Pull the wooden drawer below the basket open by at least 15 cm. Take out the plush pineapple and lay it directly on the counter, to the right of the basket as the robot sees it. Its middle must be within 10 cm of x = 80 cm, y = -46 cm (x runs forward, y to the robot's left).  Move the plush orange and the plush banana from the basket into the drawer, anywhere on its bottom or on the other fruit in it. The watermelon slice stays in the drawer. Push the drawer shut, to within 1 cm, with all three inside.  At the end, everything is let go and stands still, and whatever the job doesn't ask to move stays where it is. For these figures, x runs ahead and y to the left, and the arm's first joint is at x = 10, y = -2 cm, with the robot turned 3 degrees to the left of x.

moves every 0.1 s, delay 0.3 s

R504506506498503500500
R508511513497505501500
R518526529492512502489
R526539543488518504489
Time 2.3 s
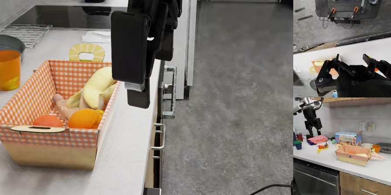C529 R500544336501599514470514406088e616455306

R533549555485523505483
R537553559484525505491
R535555560484525505485
R531555560484524505492
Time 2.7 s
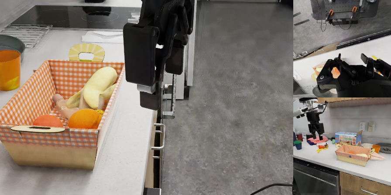C529 R506552346501600505456505411075e615454308

R524556561485523506487
R518557563486523507493
R511557565490526512493
R507558566494528517500
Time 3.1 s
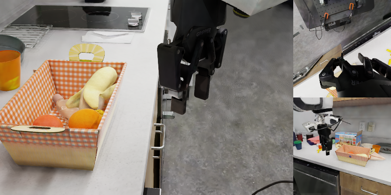C529 R516568365496599488434489426058e610454313

R504554563498528518492
R504551559500527517493
R502546554500524515495
R500542552501522513500
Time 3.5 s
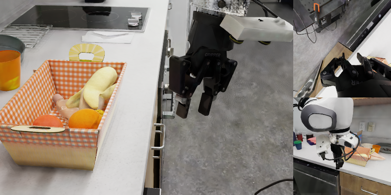C529 R518585385475595483419470450050e599454323

R497540554501520513500
R494540557501520513500
R494543562501521514500
R493546565501522514500
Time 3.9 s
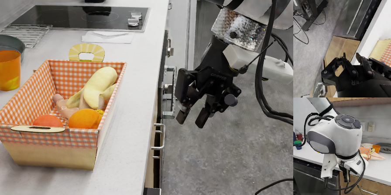C529 R519597398457590490415456472045e587458333

R492548565501522515500
R490549565501522516500
R490541554501518513500
R492532543501513510500
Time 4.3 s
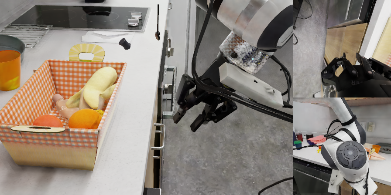C529 R518609415443582503418444492045e576466345

R492519527501507507500
R492508516501503505500
R494500509501501503500
R495497506
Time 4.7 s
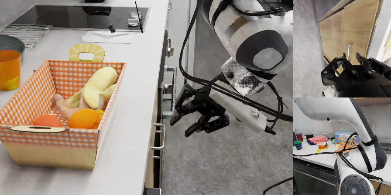C529 R517620427436576513424435506045e569474355

R497496504
R498497503
R499498502
hold
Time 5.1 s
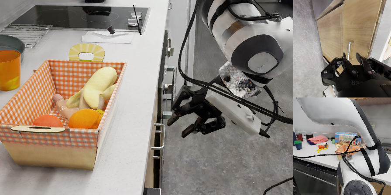C529 R515621429435575513425434506045e568477357

hold
hold
hold
hold
